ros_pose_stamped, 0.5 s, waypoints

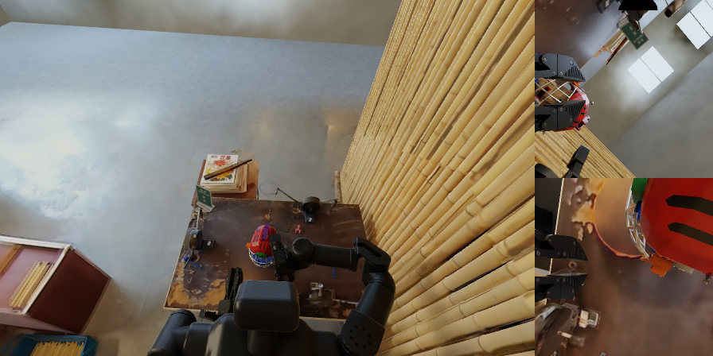R 311 -92 97, -5 -15 -99, 21 -97 14, 20. L 318 129 164, 99 -7 12, -14 -67 73, 31. Camera -99 -3 1261, 66 1 -75, 5 -100 2
right_pose: {position: {x: 0.3110, y: -0.0923, z: 0.0971}, orientation: {x: 0.992, y: 0.103, z: -0.032, w: 0.072}}
right_gripper: {position: 0.0204}
left_pose: {position: {x: 0.3184, y: 0.1289, z: 0.1637}, orientation: {x: 0.614, y: 0.247, z: 0.675, w: 0.326}}
left_gripper: {position: 0.0308}

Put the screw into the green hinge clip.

right_pose: {position: {x: 0.2915, y: -0.1292, z: 0.0849}, orientation: {x: 0.990, y: -0.005, z: -0.034, w: 0.136}}
right_gripper: {position: 0.0198}
left_gripper: {position: 0.0304}
